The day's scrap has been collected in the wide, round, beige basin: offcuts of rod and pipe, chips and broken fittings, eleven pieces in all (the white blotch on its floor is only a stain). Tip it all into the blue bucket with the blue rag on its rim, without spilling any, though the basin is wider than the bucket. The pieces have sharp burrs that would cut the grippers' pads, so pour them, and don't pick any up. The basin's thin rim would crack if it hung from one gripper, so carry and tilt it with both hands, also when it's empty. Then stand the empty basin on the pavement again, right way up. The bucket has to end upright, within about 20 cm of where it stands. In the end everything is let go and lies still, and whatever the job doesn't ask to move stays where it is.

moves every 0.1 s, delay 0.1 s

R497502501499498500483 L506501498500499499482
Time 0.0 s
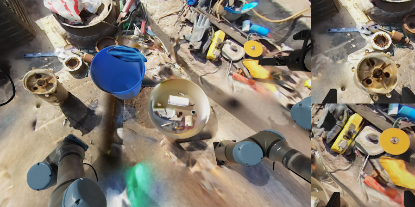C573 R628646343494587548599501510088 L360645318495587548599501510088

R493503502499497500483 L513503495500498499482
R483508505497493499483 L530507489499495497483
R476511507496490498500 L543511484498493496500
R467517510494485498500 L559514479498490494500
R464518510494484498500 L565516477498489494500
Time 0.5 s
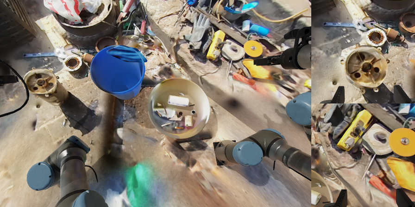C573 R621649345490590543598500522071 L374649313495588546598496519070

R461519511493483498500 L570517475498489494500
R462519511493483498500 L569517476498489494500
R462520511493482498500 L569517476498489494500
R462520510493482498500 L569517476498488493500
R462520510494483498500 L569517475498488493500
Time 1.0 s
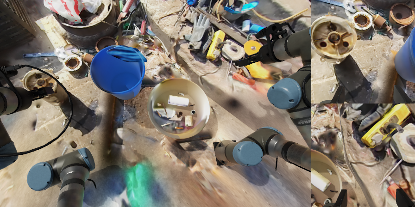C573 R604659350483594529588501547071 L405657302496590543592487536070

R463520510494483498500 L569518476498488493500
R463521510494483498500 L569519477498489494500
R462521510493483497500 L569520477498489494500
R463522509493483497500 L569520476498489494500
R463522509493483497500 L569520476498488494500
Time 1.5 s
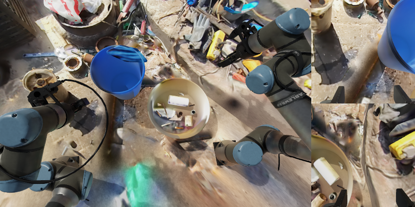C573 R587668354481597514573504569071 L437665291498592539583480553070

R464523509493483498500 L569521477498488493500
R464523509493483498500 L569520478498488493500
R464524508493483498500 L568521478498489493500
R464524507493482498500 L569521478498489494500
R465526507493483498500 L568523479498489494500
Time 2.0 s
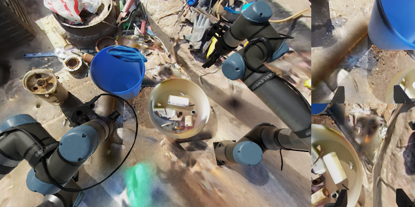C573 R571678358483599499552510585071 L468675281500593536569474567070

R466526507493483498500 L569524479498488494500
R467527506493483498500 L568525479498488493500
R467528505493482498500 L568526479498488493500
R468530504493483498500 L567528481498489493500
R469531503493483497500 L568530481497489494500
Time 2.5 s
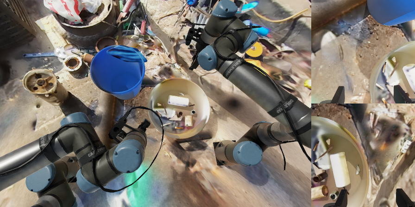C573 R556691361488598484528519594071 L498686271503594533552470580070

R472533501493483497500 L567533483497489493500
R474535500493483498500 L565535484498488493500
R479535498494484498500 L558538488498489494500
R483534497494485498500 L552539491498490495500
R489529495495487498500 L538537497498492496500
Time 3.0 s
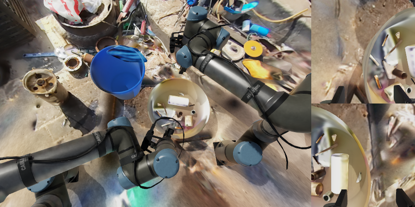C573 R546706361498596472504528596071 L526703265507595531535469588070

R494525495496490499500 L527535500499493496500
R497516495498493499500 L514525502499496497500
R499511497499496499500 L508518502499497498500
R499505499 L502508501
R500503499 L500504501
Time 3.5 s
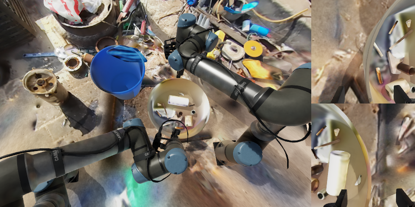C573 R544713359502595469495531595071 L533713266509595530527469591070

hold
hold
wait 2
R500506498 L501506502
R500512496 L502512504
R500523492 L502524507
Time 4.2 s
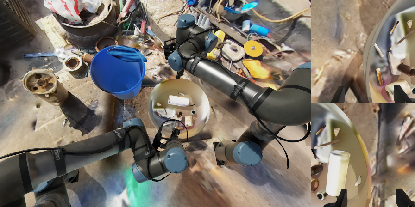C573 R544715358502595469495531595071 L533715266509595530527469591070

R500530490499499500500 L503530509
R501534488499499500484 L503535511501501500484
R500534488499499500484 L503534511501501500484
R500529490500500500468 L502530509500500500468
R500524491500500500482 L501525508500500500482
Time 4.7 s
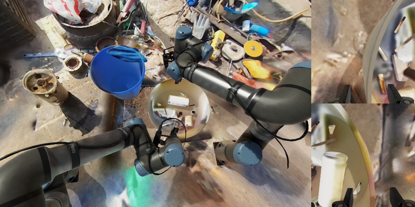C573 R544729354503595468494532595054 L535729271509595531527468591053

R500515494500500501470 L501517505500500500470
R500510496500500500484 L500512503500500500484
R500504499500500500479 L500505501500500501480
R500502499500500500492 L500502501500500500493
R500500500499500500487 L500500500500500501487
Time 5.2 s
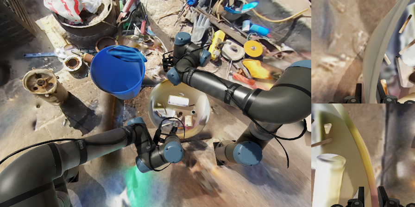C573 R544733352502595469494532595016 L535733272509595530527468591017

R500499500499500500493 L500499500500500500493
R500498500500500500485 L500499500500500500484
R500498499500500500490 L501498500500500500490
R500498500500501500490 L501498500500500500490
R500498500500500500490 L500498501500500500490
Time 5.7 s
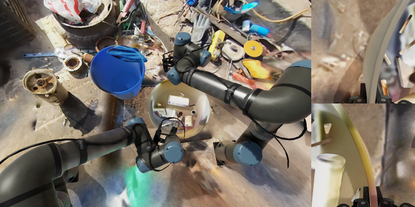C573 R544733352503595468494532595010 L535733272509595530527469591011

L500499501
hold
hold
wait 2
R499493500 L501493501
R499487500 L500487501
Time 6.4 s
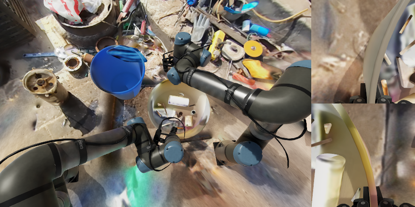C573 R545733352503595469494532595010 L535733272509595530527469591011

R499470501 L500470501
R499458502 L499458502
R498443503 L499443504
R497437505 L498437505
R496432506500501501490 L496432507
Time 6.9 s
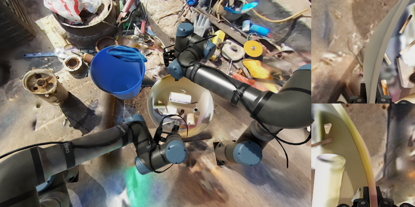C573 R544716353503595468494532595011 L535716272509595530527469591011

R496433507 L494433508500501501490
R497433509500504503490 L487433511501504502490
R498434510500506504490 L481434513501507504490
R498436512501510505490 L471437518501509505490
R496439514501511506490 L467439520501510506490
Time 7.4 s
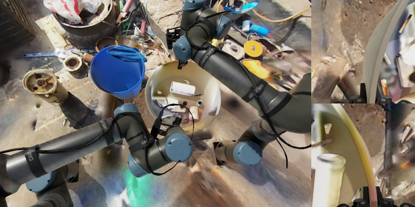C573 R542684357496595469499531595011 L528684278507595530535469589011

R494445515502512507490 L460445525502512506490
R491449516502513507490 L457449527502513506490
R489458517502514507490 L453458530503514507490
R488463517502514508490 L452463532503514507490
R485471517503514508490 L449470534504514508490
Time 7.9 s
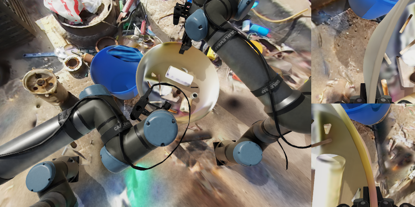C573 R539662365480595474515529595011 L508662290504595532555471578011

R484473517504514508490 L448472536504514507490
R482474516504514508490 L447476537504514508490
R482477516504514508490 L448477538504514507490
R480479516504514508490 L448480539505514507490
R480480515505514508490 L448482540506514507490
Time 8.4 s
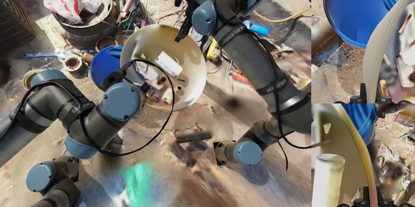C573 R531651373465593487533526591010 L485651306500593537574475562011

R479482515506514508490 L449484541506514507490
R478483515506514507490 L450484542506514507490
R476485516507513507490 L450486543507513507490
R475485515507513507490 L451487543508513507490
R473486515508512507490 L450488543508513507490
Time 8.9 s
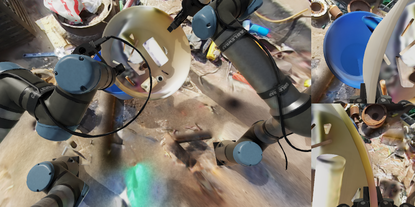C573 R522645380454589504549522584010 L462644325499588547588478543011

R472486515508512507490 L450487544508513506490
R469487517509511507490 L450488544508512506490
R467488518509511507490 L451489544509511506490
R464488520510510507490 L450490544510510506490
R461490521510510507490 L449491544510510506490
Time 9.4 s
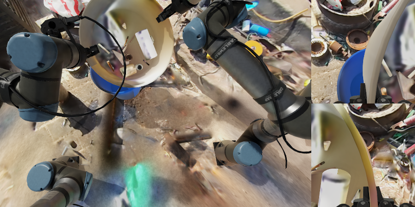C573 R508639388447581525562516577011 L439639345500581558596483523011

R458491523511508506490 L448491543510508506490
R456491525511507506490 L448491542511507506490
R456491526511505505490 L451493539511505506490
R457492525510504506490 L454493536510504505490
R464493522508502504490 L463494528508503504490
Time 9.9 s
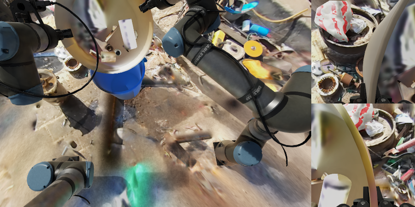C573 R489635399444571543569510572010 L416635363500570571599490511011

R469494518507501504490 L469496522506502503490
R479495512505501502490 L481498513504501502490
R485497508504500502490 L487499509503500501490
R493498504 L495500504
R496498502 L498500502
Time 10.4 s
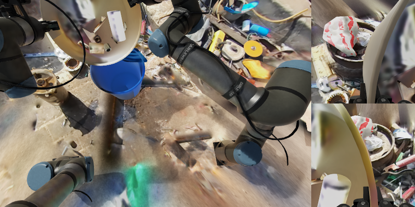C573 R481634404443566549569507572010 L407633369498566576599492509011

R498498500
R499498500
R499498500
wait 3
R499498500501500501490 L501500500501500501490
R499498499502500502490 L501499500502500502490
R500497498506500503490 L501498498506500503490
R501495496509500504490 L502497497508501504490
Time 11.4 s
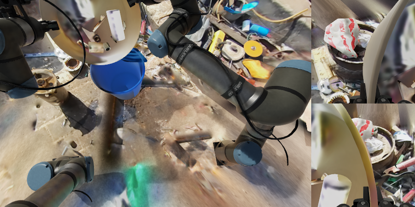C573 R480634405441563550569507572010 L407633370497563577599494509011

R502494494512500505490 L503496494511501505490
R503494493512500506490 L504495493512500506490
R504495490513500507490 L505496490514500506490
R505495488513500507490 L506497489514500507490
R506496486514500506490 L507498487513500507490
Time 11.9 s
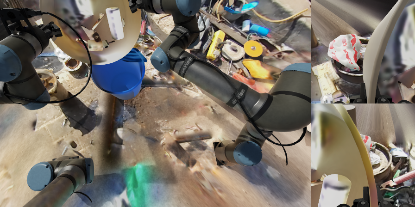C573 R481632401436547561569499573010 L408632366493546588600501508011

R507497486514500506490 L508498487513500507490
R507498484514500506490 L508499485513500506490
R507498483513500507490 L508500484513501506490
R508498481513500507490 L509499482513500506490
R509498480513500507490 L510499481513500506490
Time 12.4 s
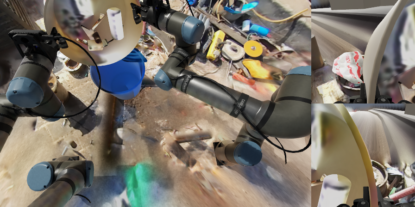C573 R485632395433526569569490571010 L411631359489527596599509509011

R510498478513500506490 L511500479514500506490
R510499478513500506490 L511501479513500507490
R510500477513500506490 L511502478513500507490
R511501477514500506490 L512502477513500507490
R510502475514500506490 L511503476513500506490
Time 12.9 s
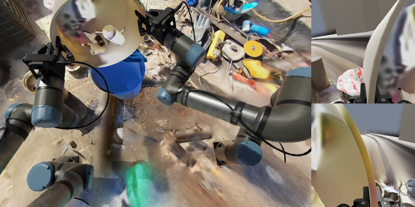C573 R490631385431505572571483568010 L416631349487504599598517512011

R511503475513500506490 L512503476513500506490
R511503475513500506490 L512503475513500506490
R511504475513500506490 L513503475513500507490
R512504475513500506490 L513503475513500507490
R512504474513500506491 L513503475512500507490
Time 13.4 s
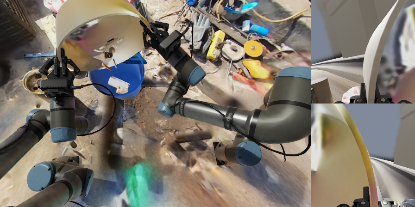C573 R495631373432482571573476564010 L421632338488482598596524517011

R512505474513500506491 L513505474512500506490
R511506474513500506490 L513506474512500506490
R512508474513500506490 L513508475513500506490
R511509474513500506491 L513508475513500507490
R511511475513500506491 L513510475513500507490
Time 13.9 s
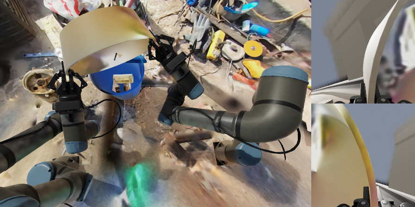C573 R500633363434463565575471559010 L427633327490463592593528521011

R511512475512500505491 L512511475512500507490
R510512478511500505491 L512512478511500506490
R509512480510500504491 L511511480510500506490
R506509487508500503491 L508508487507500504490
R503507491505500502491 L505506492505500503490
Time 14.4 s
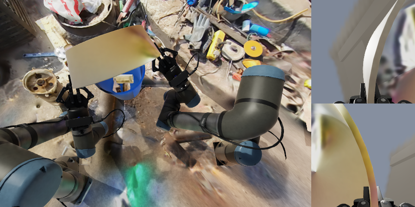C573 R505637352438446557578467553010 L431637317494446584591532527011

R501504497 L502503497
R500503499 L501502499
hold
hold
hold
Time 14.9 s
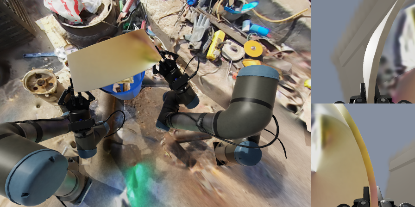C573 R506638351439443555579467552010 L432638316495443582590533528011

hold
R500500502498500498491 L501499502498501499490
R500499503496500498491 L501498503496501498490
R501495507491500495491 L502495506491500496490
R502492509488500494490 L502492509487500494490
R503488511483500492491 L504489512483500492490
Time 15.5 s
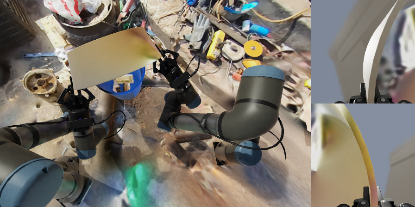C573 R506637353436452560577468555010 L433637318493452587591532525011

R503488512481500491491 L504488513481500491490
R504487512480500491491 L505488512480500490490
R504489512480500490491 L505489511480500490490
R505490510480500490491 L507490510480501490490
R507491509480500490491 L508491509480501490490
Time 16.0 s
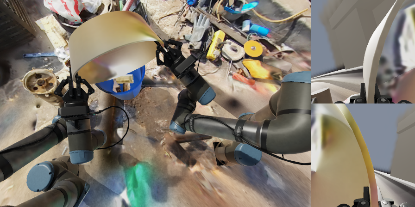C573 R508632359432482571573475564010 L434632323488482598596524517011

R508493506480500491491 L509492507481501490490
R509494505480500491491 L510494505481500490490
R510496501480499491491 L511496501481500490490
R511497499480499491491 L513498499480500490490
R513500495480499491491 L514500496480500490490
